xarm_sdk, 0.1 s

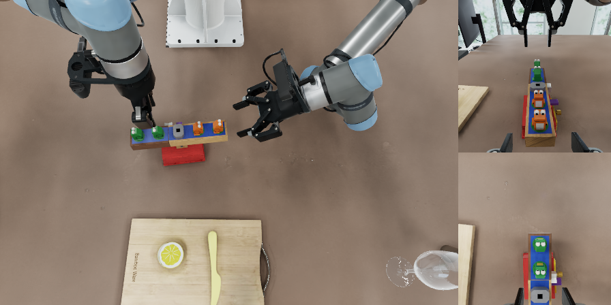R 495 -127 209, 0 3 -100, -100 -6 0, 51. L 481 73 144, 6 -86 -51, -100 -7 -1, 75. Camera 848 10 803, -39 5 -92, 5 100 4
right.set_servo_cartesian([495.0, -126.8, 208.6, -179.8, 1.8, -86.8])
right.set_gripper_position(493)
left.set_servo_cartesian([481.2, 73.1, 143.9, -178.5, -59.2, -87.5])
left.set_gripper_position(725)

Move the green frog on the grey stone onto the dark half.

right.set_servo_cartesian([495.7, -126.1, 210.4, -179.7, 1.9, -86.7])
right.set_gripper_position(489)
left.set_servo_cartesian([481.6, 74.9, 146.3, -178.5, -59.2, -87.4])
left.set_gripper_position(720)
